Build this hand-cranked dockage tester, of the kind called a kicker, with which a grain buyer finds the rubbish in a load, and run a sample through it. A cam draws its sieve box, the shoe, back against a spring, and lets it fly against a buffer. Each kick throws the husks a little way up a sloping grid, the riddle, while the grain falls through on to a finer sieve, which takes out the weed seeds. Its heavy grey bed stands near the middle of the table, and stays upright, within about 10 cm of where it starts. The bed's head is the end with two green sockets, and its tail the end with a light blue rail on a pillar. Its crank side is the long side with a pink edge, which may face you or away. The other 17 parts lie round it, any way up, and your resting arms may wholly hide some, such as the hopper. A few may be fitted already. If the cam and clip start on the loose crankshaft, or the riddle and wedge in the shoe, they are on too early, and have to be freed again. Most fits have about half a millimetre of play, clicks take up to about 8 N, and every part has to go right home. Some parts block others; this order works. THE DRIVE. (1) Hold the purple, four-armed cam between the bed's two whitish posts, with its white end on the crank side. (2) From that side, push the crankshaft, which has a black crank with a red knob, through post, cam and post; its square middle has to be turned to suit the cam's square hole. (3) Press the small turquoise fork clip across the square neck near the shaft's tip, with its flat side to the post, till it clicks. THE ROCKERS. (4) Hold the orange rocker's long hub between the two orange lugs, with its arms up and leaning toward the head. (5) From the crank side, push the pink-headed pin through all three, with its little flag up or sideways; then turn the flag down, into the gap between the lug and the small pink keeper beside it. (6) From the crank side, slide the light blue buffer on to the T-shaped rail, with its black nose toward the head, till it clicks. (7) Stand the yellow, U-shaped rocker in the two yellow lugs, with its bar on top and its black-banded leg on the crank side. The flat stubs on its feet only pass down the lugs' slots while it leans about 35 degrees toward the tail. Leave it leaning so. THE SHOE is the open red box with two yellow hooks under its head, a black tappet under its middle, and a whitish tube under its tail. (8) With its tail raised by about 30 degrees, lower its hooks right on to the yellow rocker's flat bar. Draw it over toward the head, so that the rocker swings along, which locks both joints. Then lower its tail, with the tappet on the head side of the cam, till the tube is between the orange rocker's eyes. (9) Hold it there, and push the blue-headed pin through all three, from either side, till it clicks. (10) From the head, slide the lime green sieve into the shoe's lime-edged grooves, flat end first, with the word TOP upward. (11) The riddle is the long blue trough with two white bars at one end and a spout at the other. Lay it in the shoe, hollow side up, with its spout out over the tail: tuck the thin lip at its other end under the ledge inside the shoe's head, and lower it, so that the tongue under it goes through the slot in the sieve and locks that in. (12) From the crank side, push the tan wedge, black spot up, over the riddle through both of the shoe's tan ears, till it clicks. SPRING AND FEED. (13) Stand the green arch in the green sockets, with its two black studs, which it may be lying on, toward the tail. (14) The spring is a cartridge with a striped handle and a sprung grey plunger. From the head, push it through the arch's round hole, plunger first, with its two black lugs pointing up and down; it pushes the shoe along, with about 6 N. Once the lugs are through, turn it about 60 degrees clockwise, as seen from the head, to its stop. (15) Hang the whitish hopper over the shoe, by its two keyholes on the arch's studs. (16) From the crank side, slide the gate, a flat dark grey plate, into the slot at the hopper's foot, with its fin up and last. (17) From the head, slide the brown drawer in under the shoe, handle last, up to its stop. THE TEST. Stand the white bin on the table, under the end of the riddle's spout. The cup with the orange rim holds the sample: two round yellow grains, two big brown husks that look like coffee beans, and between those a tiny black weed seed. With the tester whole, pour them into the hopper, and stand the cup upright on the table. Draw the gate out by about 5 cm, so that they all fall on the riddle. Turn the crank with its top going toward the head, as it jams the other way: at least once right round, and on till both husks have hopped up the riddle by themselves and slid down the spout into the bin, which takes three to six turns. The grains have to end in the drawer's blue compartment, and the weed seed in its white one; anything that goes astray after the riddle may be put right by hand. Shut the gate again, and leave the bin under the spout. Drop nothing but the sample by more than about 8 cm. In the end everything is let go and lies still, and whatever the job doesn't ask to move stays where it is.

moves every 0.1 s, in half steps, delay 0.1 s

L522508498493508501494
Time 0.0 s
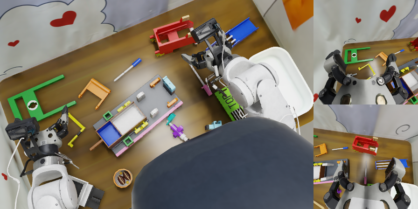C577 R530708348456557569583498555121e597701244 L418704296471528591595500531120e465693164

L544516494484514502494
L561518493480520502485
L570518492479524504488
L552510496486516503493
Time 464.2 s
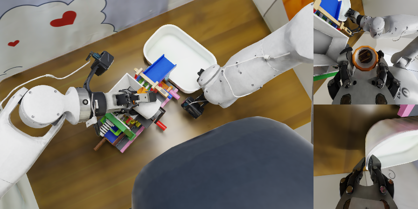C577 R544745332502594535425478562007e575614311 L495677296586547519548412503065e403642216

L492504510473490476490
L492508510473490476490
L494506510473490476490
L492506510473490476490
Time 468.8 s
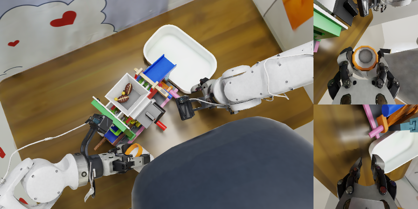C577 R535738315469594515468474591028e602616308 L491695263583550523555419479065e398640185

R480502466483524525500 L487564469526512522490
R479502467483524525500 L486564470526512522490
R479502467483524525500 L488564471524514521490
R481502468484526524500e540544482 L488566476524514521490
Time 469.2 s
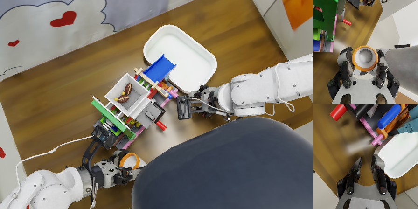C577 R530738308454588512489481597028e610622306 L487708258576558528564437457065e399639181

R481502468486526524500e537546483 L487566479524512521490
R479504467483524525500 L486568481523512523490
R481506468484524524500 L488568482523514523490
R481504473484526524500 L491566485521514522490
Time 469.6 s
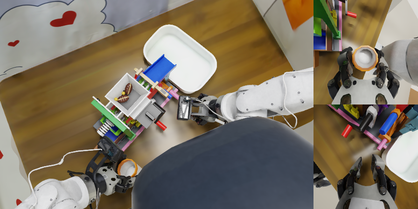C577 R524738301439578513512493599028e617631303 L483724255567566533568462438065e400642179

R481504468484524524500 L490566487520514524490
R479504472484524524505 L491564490520514524490
R479504472482524523505 L491564490520514524490
R480506474484526524500 L496562490516512520490
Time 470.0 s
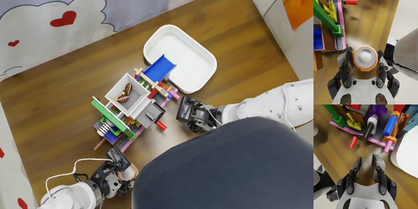C577 R519738296429569516527506596029e619638301 L480735254559571538567483427065e400645181

R481506477484526522500 L498558488509510515490
R491508481489514511500 L501534492506506507490
R487506484490514513500 L502522494
R479502487487522521500e499546487 L502520496
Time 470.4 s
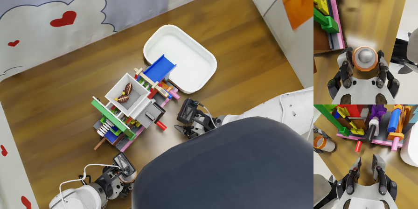C577 R515739291423561521540521589032e619645300 L479746253554574541563497422065e401650183

R481508479483524519500e497552486 L502518496
R482508482484524517500 L502512496
R486506486490516513500 L502508496
R489504489494512510500 L502504496
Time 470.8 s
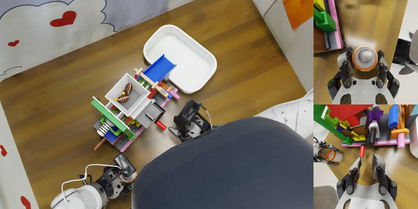C577 R510738289419551529551536578032e618655298 L479749253554574541563497422065e402651184

R490504492492514510500
R489504491492514510500
R490504492494510508500
R490504494494510510500
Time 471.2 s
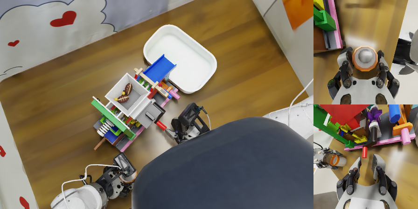C577 R508739287418546535555544571032e616660296 L479749253554574541563497422065e402651184

R490502494492514510500
R493502495496508505500
R497502497
hold
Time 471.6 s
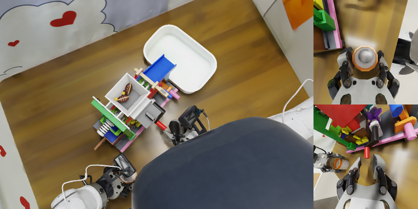C577 R506739286418544538557550565032e614664295 L479749253554574541562497422065e402651184

hold
hold
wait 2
L500500500499500502521
L500500500499500502521
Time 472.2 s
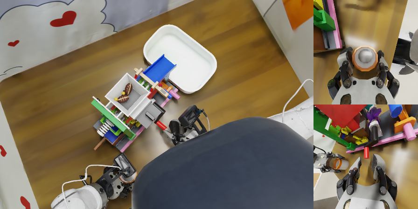C577 R506739286418543538557550566032e614664295 L479749253554574541562497422066e402651184

L500500500500500500518
L498500499502500501505
L494488498
L492476494
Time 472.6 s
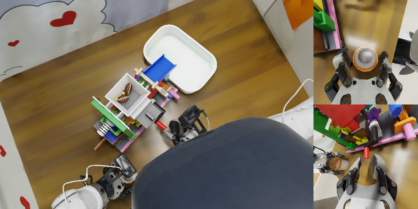C577 R506739286418543538557550566032e614664295 L479749253554574541562498422086e402651184

L497454501497502501500
L506438507496506505500
L525422523495508507489
L543418533492510508489
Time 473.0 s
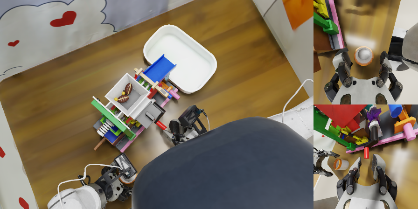C577 R506739286418543538557550566032e614664295 L480740252553577536560496420084e401647183

L554412546492510508484
L558412552492506508489
L556412558495498507485
L553412559495492507489
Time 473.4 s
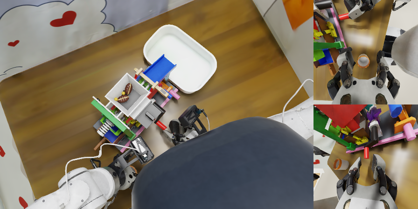C577 R506739286418543538557550566032e614664295 L490724259549583527558492419065e401649195

L546416562494484508484
L539416568497480507489
L526424567499474508488
L513430568498468510493
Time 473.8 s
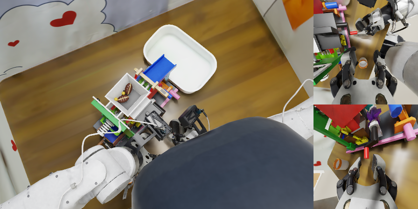C577 R506739286418543538557550566032e614664295 L498708271540587528569491428047e405650214

L504440564500468511500
L494446562502468510500
L489466547503476508500e514462545
L490482535502484505500e506464528
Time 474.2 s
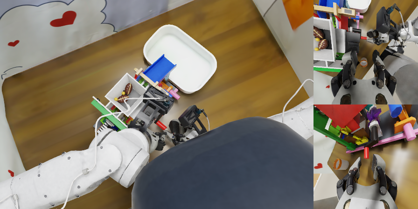C577 R506739286418543538557550566032e614664295 L498698282527590534584496446042e411647228

L488494523500488504500
L492496518501490503500
L495498513501494503500
L493500512e501482509
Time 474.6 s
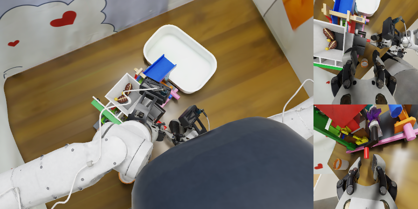C577 R506739286418543538557550566032e614664295 L497696286521590537588498453042e412643231

L492504514499496502500e500482506
L489506515501494503500
L493506512
L495502507
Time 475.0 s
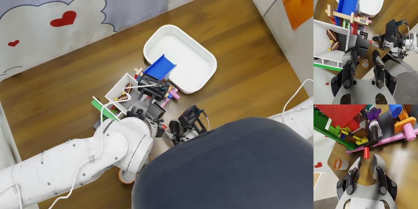C577 R506739286418543538557550566032e614664295 L496697288520591537589499455042e412641233

L498500504
hold
hold
hold
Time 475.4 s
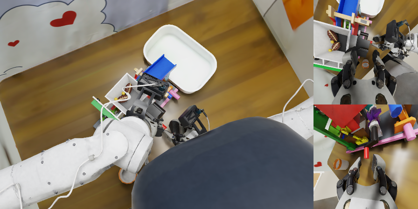C577 R506739286418543538557550566032e614664295 L496697289520591538590499455042e412641233

hold
hold
hold
hold
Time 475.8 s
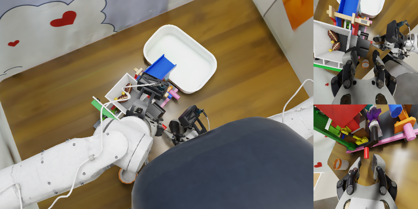C577 R506739286418543538557550566032e614664295 L495697289519590538590499456042e412641233

hold
hold
hold
hold
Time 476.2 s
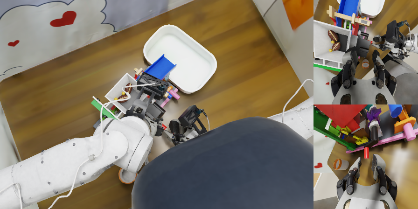C577 R506739286418543538557550566032e614664295 L495697289519590538590499456042e412641233

hold
hold
hold
hold
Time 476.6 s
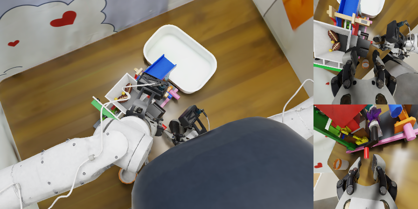C577 R506739286418543538557550566032e614664295 L495697289519590538590499456042e412641233

hold
hold
hold
hold
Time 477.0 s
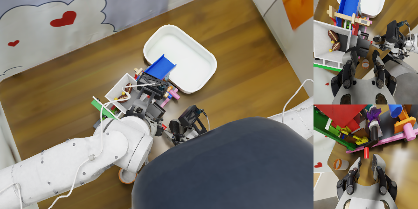C577 R506739286418543538557550566032e614664295 L495697289519590538590499456042e412641233

hold
hold
hold
hold
hold
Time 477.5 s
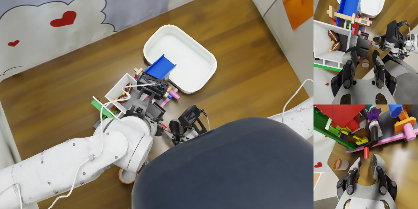C577 R506739286418543538557550566032e614664295 L495697289519590538590499456042e412641233

hold
hold
hold
hold
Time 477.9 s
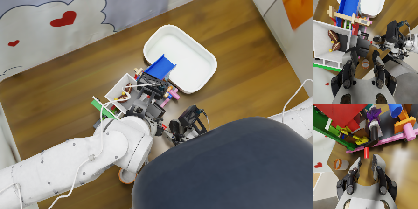C577 R506739286418543538557550566032e614664295 L495697289519590538590499456042e412641233

hold
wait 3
R491504505 L499506502
R483506510 L500512504
R481508509497500501500 L500514504
